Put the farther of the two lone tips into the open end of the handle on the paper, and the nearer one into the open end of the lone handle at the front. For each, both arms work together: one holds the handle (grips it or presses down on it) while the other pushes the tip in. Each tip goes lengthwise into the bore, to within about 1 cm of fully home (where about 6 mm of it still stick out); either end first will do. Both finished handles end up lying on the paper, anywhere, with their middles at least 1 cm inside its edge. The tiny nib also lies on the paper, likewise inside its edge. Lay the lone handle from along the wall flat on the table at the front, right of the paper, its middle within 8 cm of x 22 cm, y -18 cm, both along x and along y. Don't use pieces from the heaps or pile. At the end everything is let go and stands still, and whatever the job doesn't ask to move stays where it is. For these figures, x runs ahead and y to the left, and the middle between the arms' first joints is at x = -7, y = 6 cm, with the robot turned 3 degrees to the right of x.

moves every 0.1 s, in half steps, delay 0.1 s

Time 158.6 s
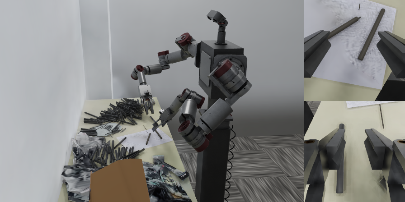C520 R497701735521567429404499471025e525645840 L510699670464578551571488569059e537648564

L524534555492488495500e462480589
L519530550492486499500e466474593
L513524546494486503500e470470591
L506518541495486510500e477468588
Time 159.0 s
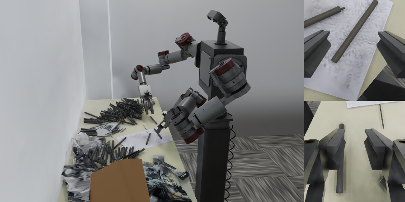C520 R497701735521567429404499471025e525645840 L514707679460581543561489578059e531644581

L496512534495486514500e483466587
L489506531496486516500e487466581
L483500528498488516500e492466574
L481494524500490516500e497468564
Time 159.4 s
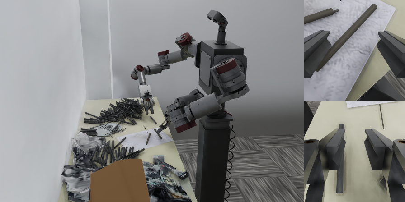C520 R497701735521567429404499471025e525645840 L512709685448578535552496585059e528638597

L480490520502490516500e500472554
L482488516503492514500e501476544
L487488513503496512500e503482532
L491492509501498508500e502490518
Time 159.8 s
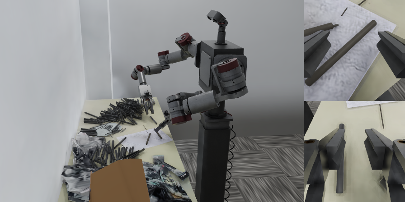C520 R497701735521567429404499471025e525645840 L509708688439572533547499588059e528633606

L495496506e501496508
hold
hold
hold
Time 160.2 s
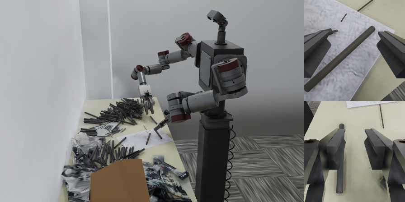C520 R497701735521567429404499471025e525645840 L508707689437571533546500589059e528632608

hold
L500500500500500500488
L500500500500500500488
L498500500500500500477
L496502500500500500484
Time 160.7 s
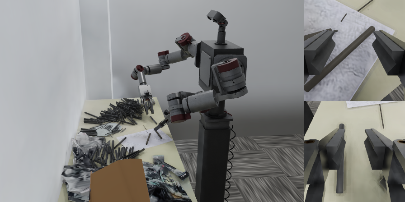C520 R497701735521567429404499471025e525645840 L508707689437571533546500589042e528632608

L496502500500500500477
L498502500500500500485
L498502500500500500480
L498502500500500500488e505512492
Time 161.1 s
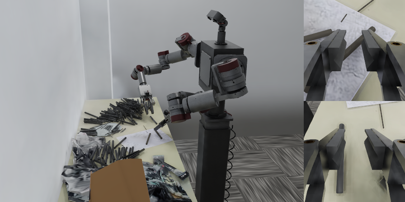C520 R497701735521567429404499471025e525645840 L508707689437571533546500589014e528632607

L496502500500500500486e505514492
L498506500500498498493
hold
L500502502
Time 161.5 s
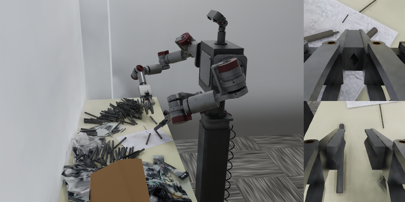C520 R497701735521567429404499471025e525645840 L506708688437571532545500589000e529634607

L500504500
L500506500
L500506500
L498504500
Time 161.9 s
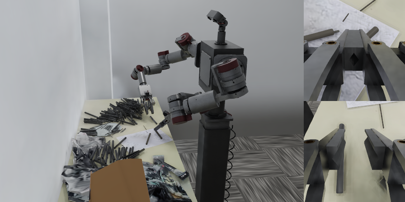C520 R497701735521567429404499471025e525645840 L507709688437571532545500589000e529634607

L498504500e507516493
L500504500e507516493
L502506500
L498504500
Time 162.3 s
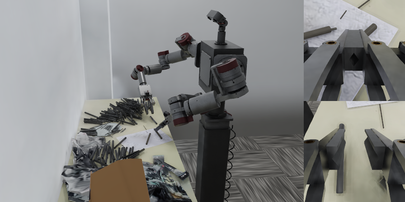C520 R497701735521567429404499471025e525645840 L507710689438571532546500589000e530636606

L498504500
L500504500
L500506500
L498506500
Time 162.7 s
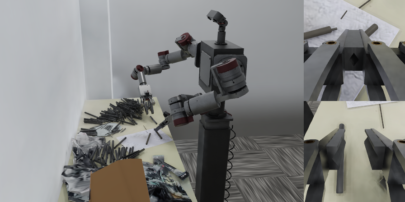C520 R497701735521567429404499471025e525645840 L507711689437571532546500589000e530636606

L498506500
L500504500
L500500500
hold
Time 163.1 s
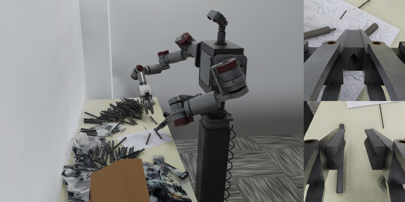C520 R497701735521567429404499471025e525645840 L507711689437570533546500589000e530636606

hold
hold
L500502500
hold
L500504500
L500504500
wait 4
R491504489e493506489
R474516459494502497500e482518464
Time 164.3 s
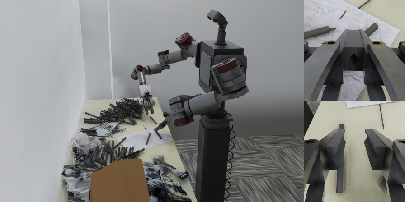C520 R497702734521567429404500471025e524646838 L506711689437570533546500589000e530637606

R462528426490502497500e469530434
R462536405492502497500e465534416
R471534408494500497500e467528416
R485524436e478516439
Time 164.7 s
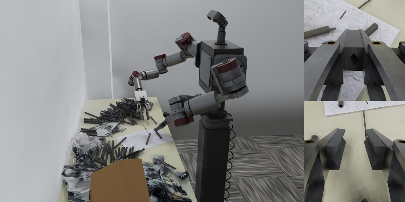C520 R489709718521563425404500472025e520650827 L506711689437570533546500589000e530637606

R495508471e489506473
R499500492
hold
hold
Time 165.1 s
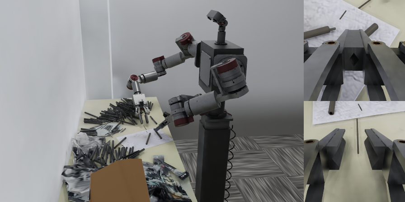C520 R489709714522562425404500472025e517652821 L506711689437570533546500589000e530637606

hold
R498506500498498498500e499502494
R494516499e494504483
R494516499500498500500e494502483
R498508496e495502489
R500500498
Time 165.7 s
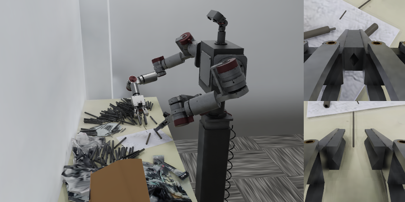C520 R487712714523562425404500471025e517652820 L506711689437570533546500589000e530637606

hold
hold
hold
R502502500500500500487
R502504500500500500487
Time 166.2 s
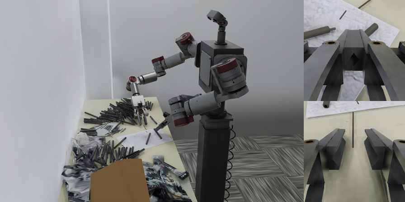C520 R487712714523562425404500471021e517652819 L506711689437570533546500589000e530637606

R502504500500498498491
hold
R502502500
R502504500
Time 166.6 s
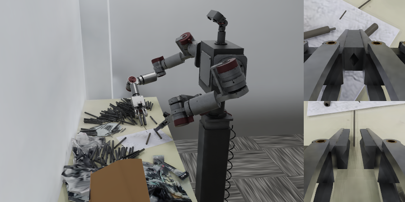C520 R487713715524562425405501470013e516652819 L506711689437570533546500589000e530637606

R502506500
R502506500
R502506500
R502504500
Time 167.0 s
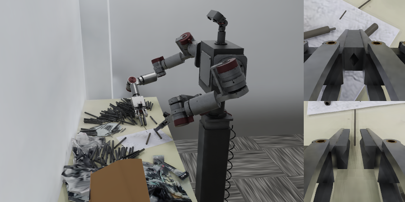C520 R487713715524562425405500470013e517653819 L506711689437570533546500589000e530637606

R500500500
hold
hold
hold
R500502500
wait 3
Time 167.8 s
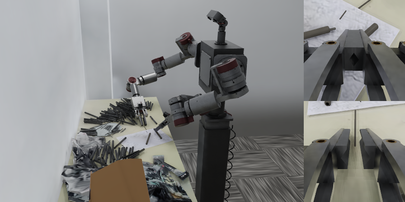C520 R487713714524561425405500469012e517653819 L506711690437570533546500589000e530637606

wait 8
R500500500500500502500
hold
hold
hold
hold
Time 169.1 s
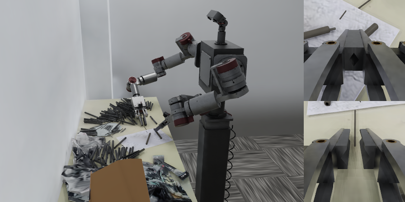C520 R487713714524561425405500470012e517653819 L506711690437570533546500589000e530637606

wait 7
R500502500500500500495
R500502500500500500495
R500500500500500500495
hold
hold
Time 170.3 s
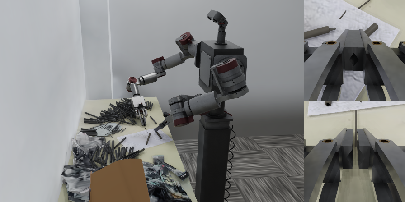C520 R488713714524561425405500470002e517653819 L506711690437570533546500589000e530637606

hold
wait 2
R500500500500500500496
R500500500
hold
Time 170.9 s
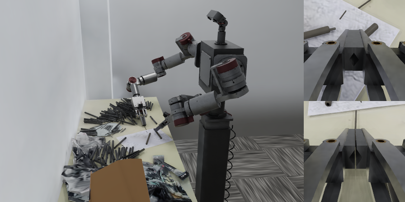C520 R488713714524561425405500470001e517653819 L506711690437570533546500589000e530637606

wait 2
R498502500500500500508
R498502500
R500500500
hold
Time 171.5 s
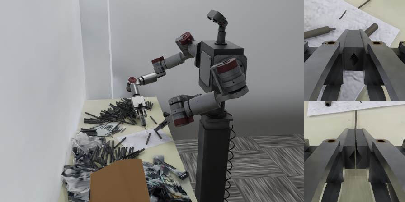C520 R488713714524561425405500470001e517653819 L506711690437570533546500589000e530637606

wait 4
R498496502
R498492502
R500486500
R500480500
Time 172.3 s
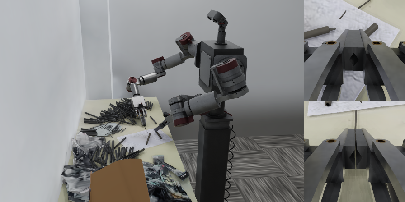C520 R488713714524562425405500469001e517653819 L506711690437570533546500589000e530637606

R500482500
R498486500
R500492500
R498496500
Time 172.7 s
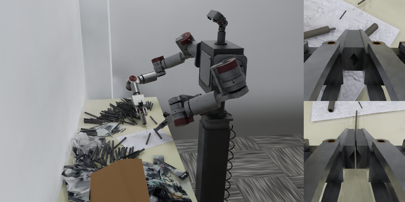C520 R488710714524561425405500469001e516652820 L506711690437570533546500589000e530637606

hold
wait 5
R504500502
R510500505
R513502509
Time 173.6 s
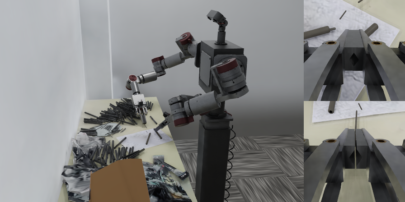C520 R489710714525561425405500469001e517652821 L506711690437570533546500589000e530637606

R517504512
R513504509
R511504509
R511504509
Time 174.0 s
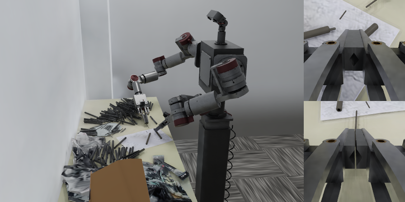C520 R492710716525561425405500469001e519652823 L506711690437570533546500589000e530637606

R513504509
R507502507
R508502505
R510502505500500502500
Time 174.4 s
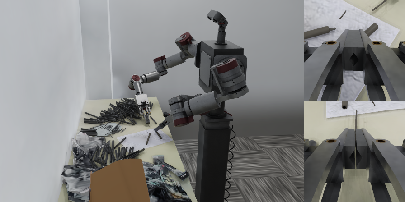C520 R494711718525562425405500469001e520652825 L506711690437570533546500589000e530637606

R509502507
R507502507
R508502505
R504502502
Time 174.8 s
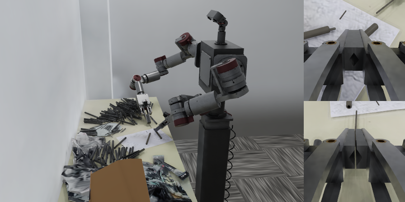C520 R496711719524562425405499469001e522652827 L506711690437570533546500589000e530637606

R504502504
R504500504
R506500505
R506502503
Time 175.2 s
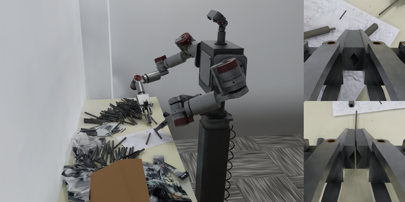C520 R497711719524562425405499469001e522652828 L506711690437570533546500589000e530637606

R504502502
R504502502
R504500504
R504500504
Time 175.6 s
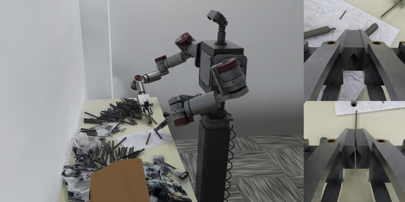C520 R498711720524562425405499469001e523652829 L506711690437570533546500589000e530637606

R504502502
hold
R502500502
R502500502
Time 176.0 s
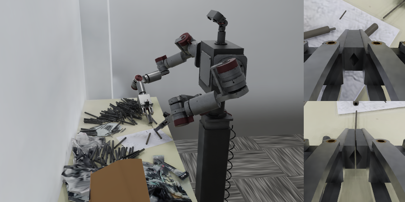C520 R498712720524562425405499469001e524652829 L506711690437570533546500589000e530637606

R504500502
R504502502
R504502502
hold
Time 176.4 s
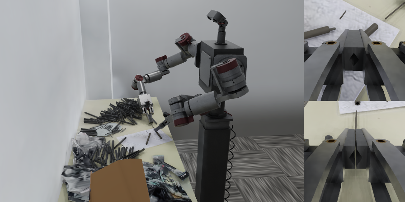C520 R499712721524562425405499469001e524652830 L506711690437570533546500589000e530637606

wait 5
R500498498
R498498496
R498500496
R500500496
R500500496
R498500496
hold
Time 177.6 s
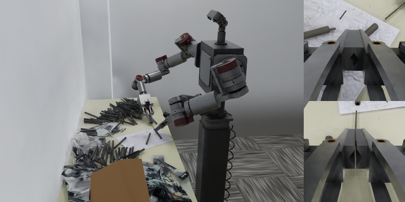C520 R499712721524562425405499469001e524652830 L506711690437570533546500589000e530637606

hold
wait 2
R502500496
R503500494
R501500494
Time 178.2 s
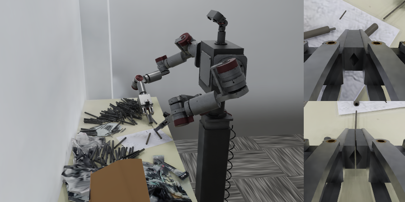C520 R499712720524562425405499469001e524653830 L506711690437570533546500589000e530637606

R500500496
R500500496
R502500496
R502500496
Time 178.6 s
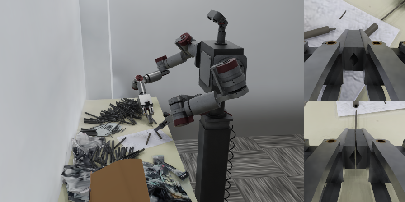C520 R499712719524562425405499469001e524653829 L506711690437570533546500589000e530637606

R500500496
R500500496
R503500494
R503500494
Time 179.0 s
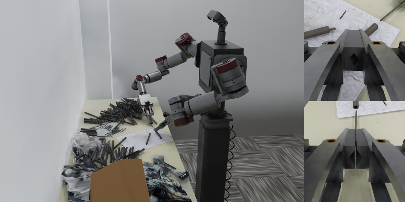C520 R499712718524562425405499470001e524653829 L506711690437570533546500589000e530637606

hold
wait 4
R500500498
R500502496
R502502496
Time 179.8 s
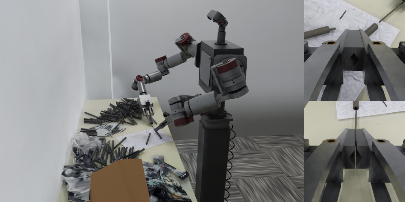C520 R499712717524562425405499469001e524653828 L506711690437570533546500589000e530637606

R503500494
R503500494
R502500496
R502500496
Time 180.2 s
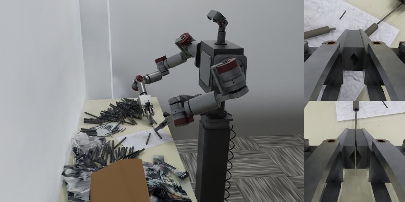C520 R500712717524562425405499469001e524653828 L506711690437570533546500589000e530637606

R501500494
R501500494
R500500496
R502500496
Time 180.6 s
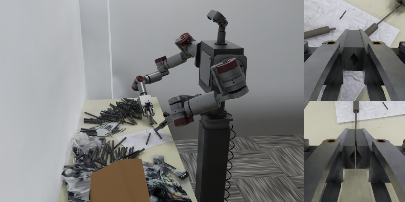C520 R500712716524562425405499469001e523654827 L506711690437570533546500589000e530637606

R503500494
R500500496
R500500496
R502500496
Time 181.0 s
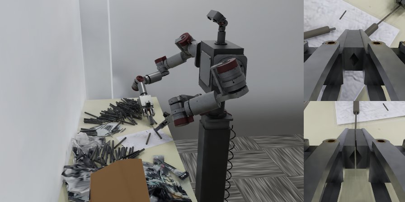C520 R500712715524562425405499469001e523654827 L506711690437570533546500589000e530637606

R503502494
R500502496
hold
hold
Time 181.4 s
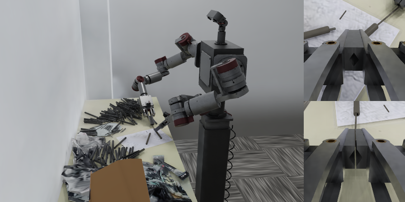C520 R501712714524562425405499469001e523654826 L506711690437570533546500589000e530637606

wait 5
R503500494
R503500490
R506500485
R506500481
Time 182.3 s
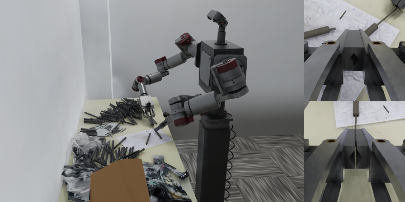C520 R501712712524562425405499470001e523654825 L506711690437570533546500589000e530637606

R507498477
R507498477
R508500477
R508500479 Le505512492
